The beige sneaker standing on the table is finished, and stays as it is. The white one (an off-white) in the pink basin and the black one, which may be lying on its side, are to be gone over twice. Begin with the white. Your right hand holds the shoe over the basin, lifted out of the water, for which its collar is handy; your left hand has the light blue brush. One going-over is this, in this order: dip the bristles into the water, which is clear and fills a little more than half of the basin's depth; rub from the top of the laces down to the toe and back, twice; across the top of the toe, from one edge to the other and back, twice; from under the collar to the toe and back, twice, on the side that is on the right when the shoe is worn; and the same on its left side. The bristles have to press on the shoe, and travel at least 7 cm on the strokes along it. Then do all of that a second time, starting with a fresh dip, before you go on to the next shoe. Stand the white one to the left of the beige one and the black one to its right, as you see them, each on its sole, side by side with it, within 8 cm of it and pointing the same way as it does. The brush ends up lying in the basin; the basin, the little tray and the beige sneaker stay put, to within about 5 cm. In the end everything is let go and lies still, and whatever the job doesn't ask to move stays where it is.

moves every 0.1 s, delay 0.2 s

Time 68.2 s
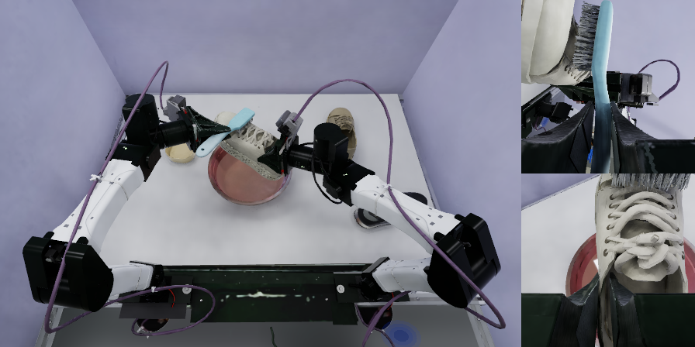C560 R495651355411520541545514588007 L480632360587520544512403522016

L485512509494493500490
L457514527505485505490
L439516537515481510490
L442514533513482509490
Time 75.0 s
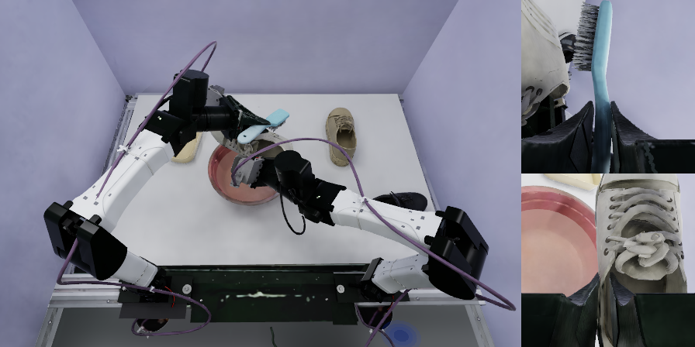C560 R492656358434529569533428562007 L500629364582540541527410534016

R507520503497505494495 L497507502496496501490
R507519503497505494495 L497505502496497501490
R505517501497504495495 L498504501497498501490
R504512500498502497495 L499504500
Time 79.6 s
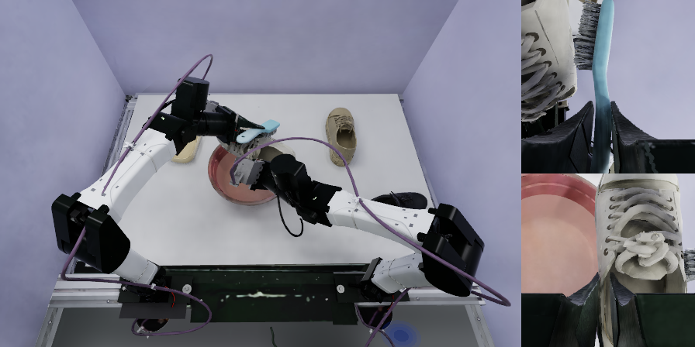C560 R493663357439535571536433565007 L497639367578549539523420555016

R500493502504498496495 L500480498512505500490
R498494500501498499495 L494474503511500499490
R496495499498497502495 L488471507510496497490
R494494498493495505495 L473466513512489496490
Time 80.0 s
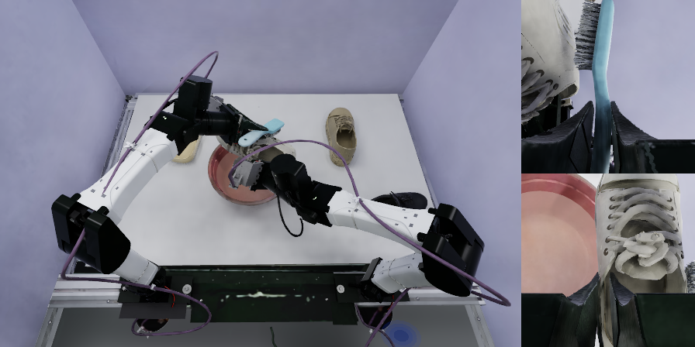C560 R493662358439535571532430563007 L499637365580547538528416545016

R491494497488493509495 L460460517515483496490
R489493495480491513495 L447453516520474495490
R489490495474490515495 L440453512523468495490
R489485494467490518495 L441460500526465494490
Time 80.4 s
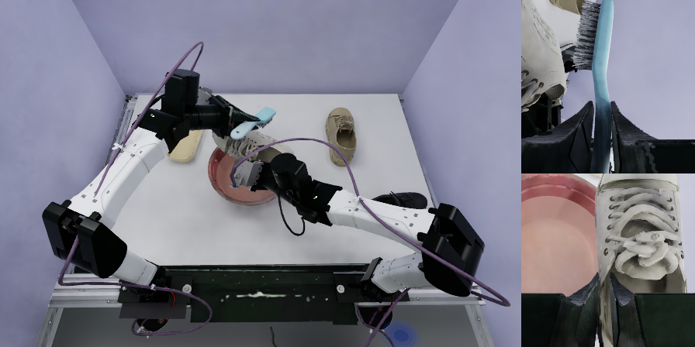C560 R492663357435537567532434568007 L492630369577542549523411540016

R488485491461489520495 L444461493528462493490
R490487488455489519495 L458468482530464491490
R491492486450489518495 L468470475531466489490
R492497483446489515495 L485477471529472487490
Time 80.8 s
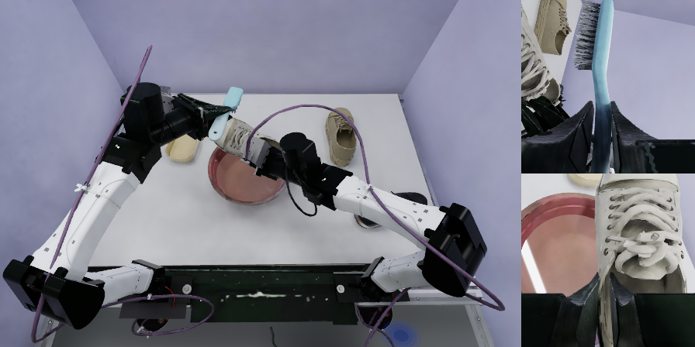C560 R492657359426539554539459583007 L475619366558525577510403524016

R494500480443489514495 L494483470526476484490
R498498478441489513495 L500490473520479483490
R500493477440490514495 L504496474516482482490
R503487477439490514495 L508502476511484482490
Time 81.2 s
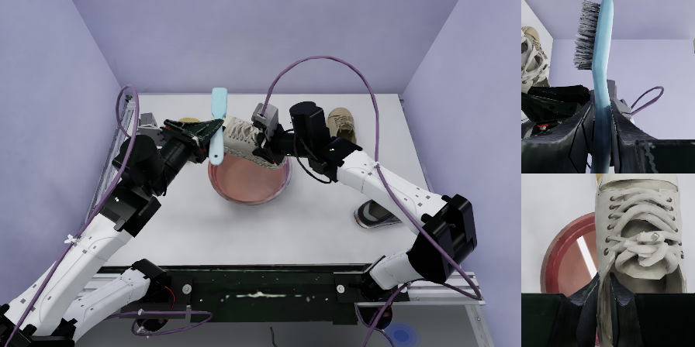C560 R491652361416542535539501592007 L474616354543499590500400499016

R505483477439491514495 L510507477508486483490
R508480477438491513495 L512516480505487486490
R511479478437491513495 L514522483502488490490
R514482480440492511495 L513529490501489494490
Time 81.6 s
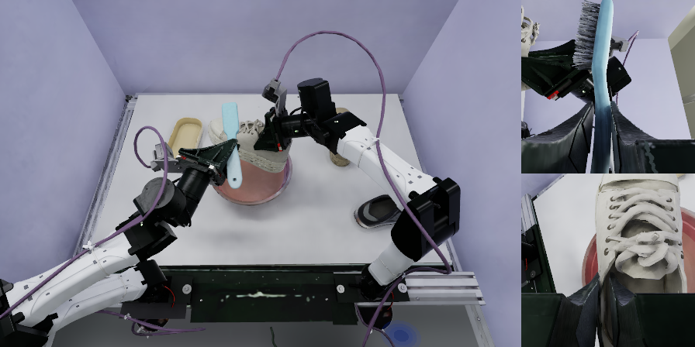C560 R492648364410541517536545582007 L482619343537485592487401490016

R516484482443493510495 L512534495499490497490
R514490481452493508495 L504528499500492498490
R512492479460493507495 L500520500500494499490
R507494476469492506495 L495507500501495498490
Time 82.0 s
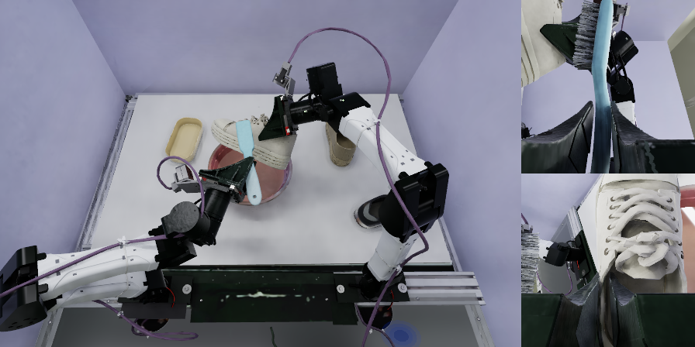C560 R496643367407536504531574559007 L491630339531485594485402490016

R504493474474492505495 L495504498501497498490
R503493475477491505495 L497507498
R503493477478492505495 L498509498
R502494477479492505495 L499511498
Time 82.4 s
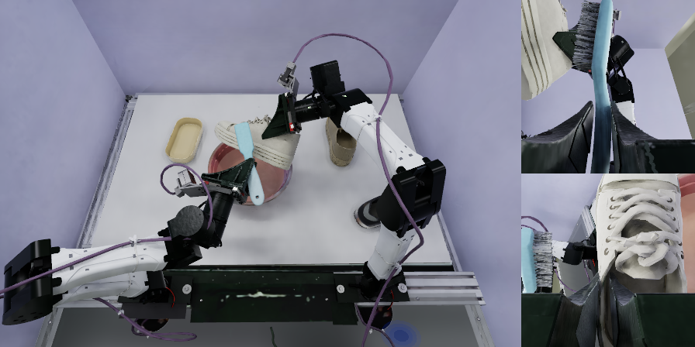C560 R498643367406535501531581549007 L490630339527484595482402488016

R502495477479492505495 L499512498500499503490
R503496478480492505495 L499511499499500503490
R503496479483492504495 L499506500
R503495480486493504495
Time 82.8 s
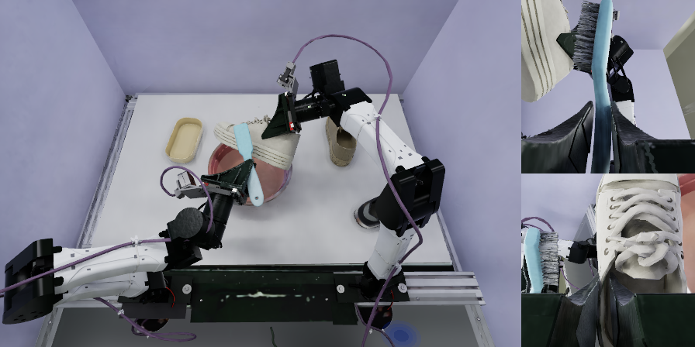C560 R497643367406534498530584545007 L490632339526484595483402488016

R503494482489494503495
R502494484492495503495
R501495487494496502495
R501497492497498502495
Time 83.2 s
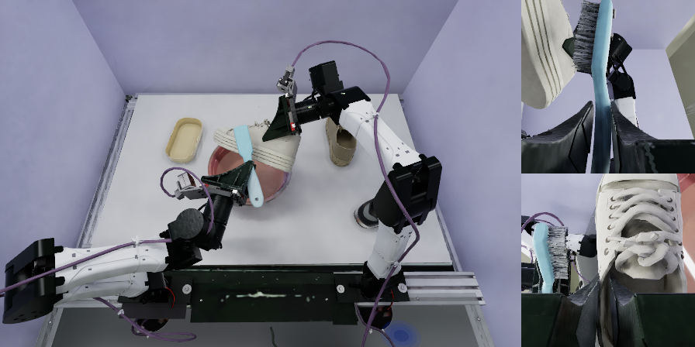C560 R498643364406532492527589538007 L490633339526484595484402488016

R500498496
L501501499
L502501499
hold
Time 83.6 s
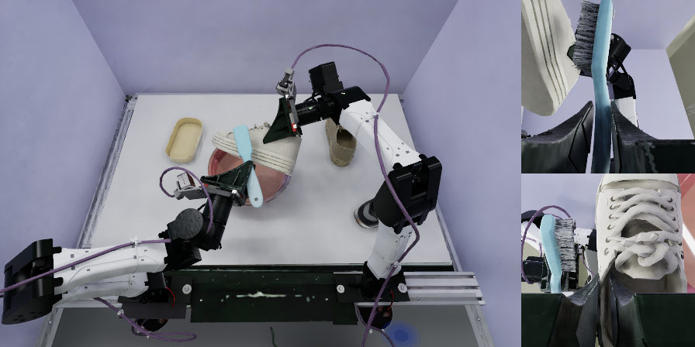C560 R498641362405530488524591534007 L490633339526484595484402488016

hold
hold
L505511502499501503490
L511522504498502505490
L512530506499501512490
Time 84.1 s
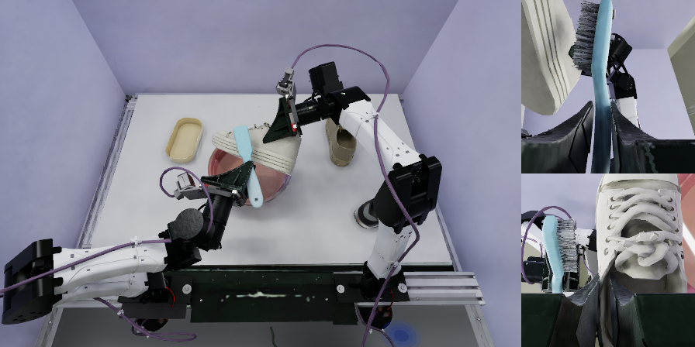C560 R498642362405529488524591534007 L490633339526485595485402488016

R501498498 L512533506500500517490
R501498498 L495516514501495510490
R500496498 L482506522501491504490
R500495498 L459501539497484487490
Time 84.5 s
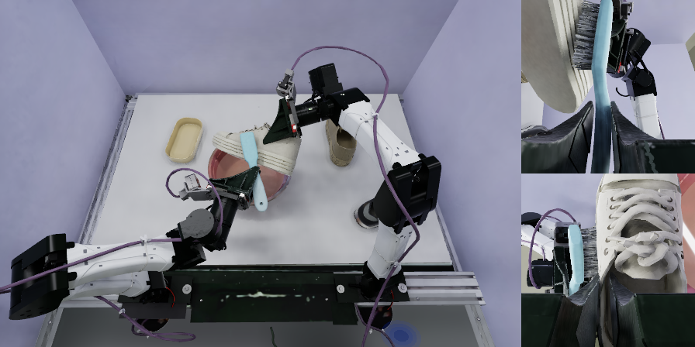C560 R498643362405530488524591534007 L493640340528489595494401490016

R500495498 L442500552494479474490
R500496498 L439504549492480463490
R500497498 L444509541492483457490
R500498499 L478510514495494478490
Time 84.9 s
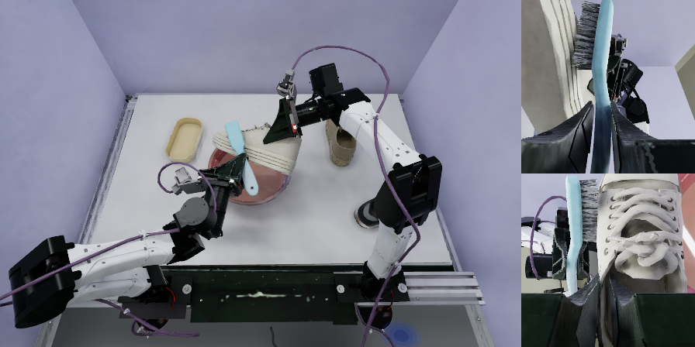C560 R498642362405530489524591535007 L482639351514488598483402490016

L505508496498501500490
L534508472501510520490
L553507455504516531490
R499498501 L557510452505518535490
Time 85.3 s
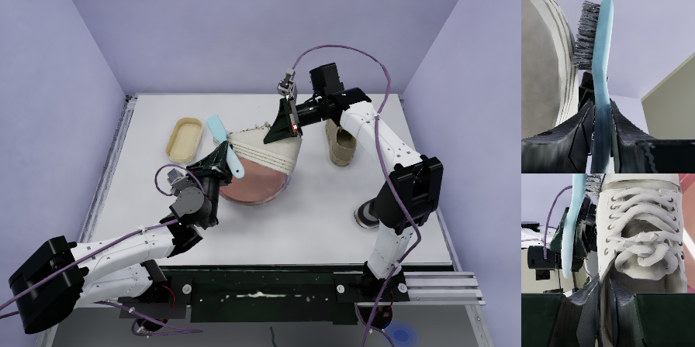C560 R499642362405530489525591534007 L474639356504489599463408491016

R499498501 L548514459506515536490
R499498501 L516511488505503526490
R499498501 L495507509503495517490
R499498501 L468503532498487496490
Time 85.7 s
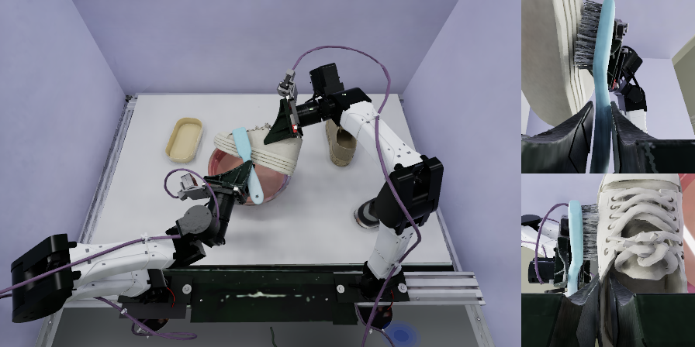C560 R499642362405530489525591534007 L490640343524488596486401491016

R499498501 L448499548494482478490
L439503551492480465490
L444508542491483458490
L479508515495494478490
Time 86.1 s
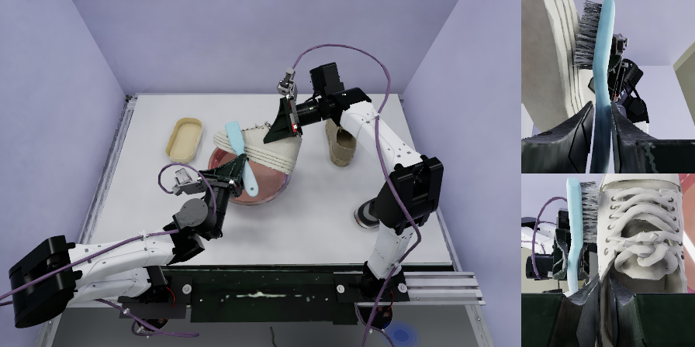C560 R499642362405530490525590536007 L482639350514487598482402490016

L507506495498502500490
L535506472501510518490
L554505455503517527490
L557506451503520523490
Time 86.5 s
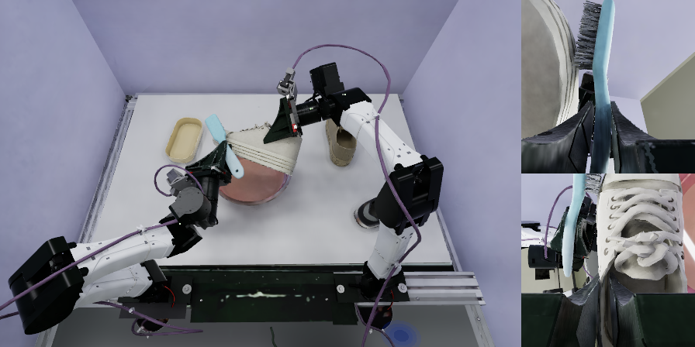C560 R499642362405530489524590535007 L474639356503489599462408491016

L547507459503518517490
L526502476504509515490
L514497486506504516490
L503487491506502510490
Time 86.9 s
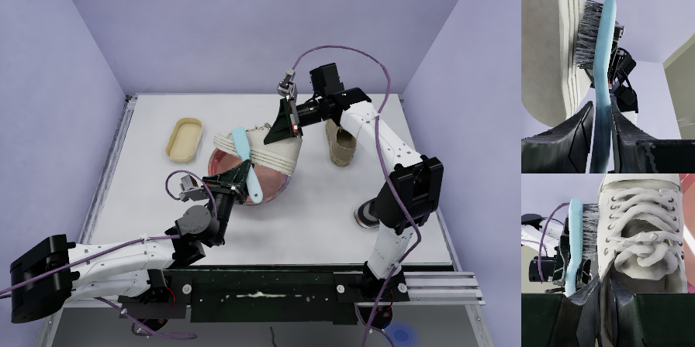C560 R499642362405530489524591534007 L489639342524488596476403494017

L494476494506500503490
R500502501 L494477496505500500490
R500504501 L497481497504500499490
R501504501 L501490499
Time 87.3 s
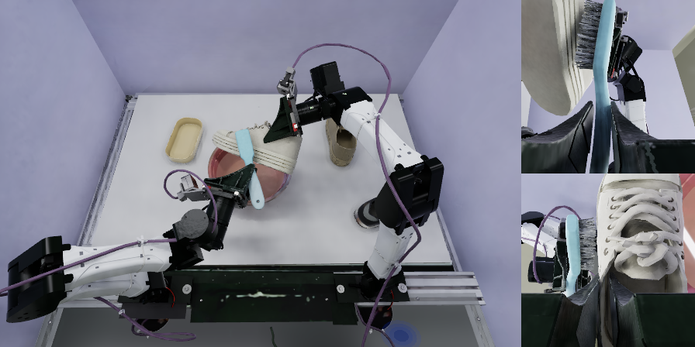C560 R498641362405529489523591535007 L490637340527486595484402490017

R501504501 L503492500
R501504501 L503492500
R500504500 L503492500
R500504500 L503492500
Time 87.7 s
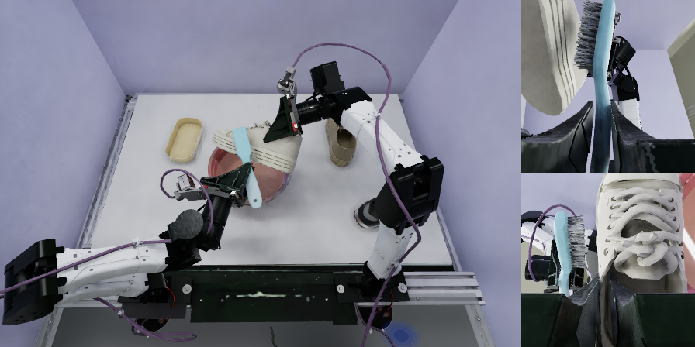C560 R498641362405529489523591536007 L489635339526485595483402489017

R500504500 L502492500
R501504501 L501492499
R501504501 L500495499
R501504501 L500497499
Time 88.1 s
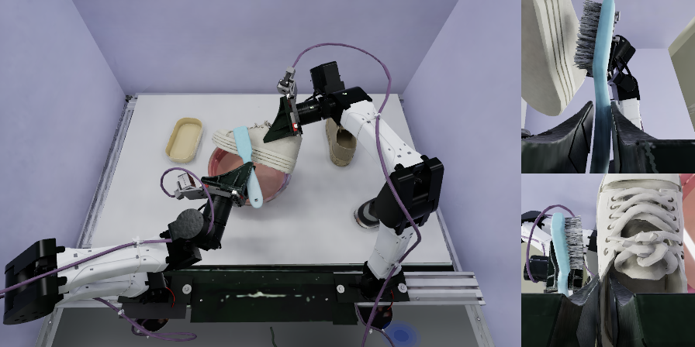C560 R498641362405529489523591536007 L489634339527484595484402488017

R500504500 L500498499
R500504500 L500498500
R500504500 L500498500
R500504500 L500498500
R500504500
R501504500
R501504501
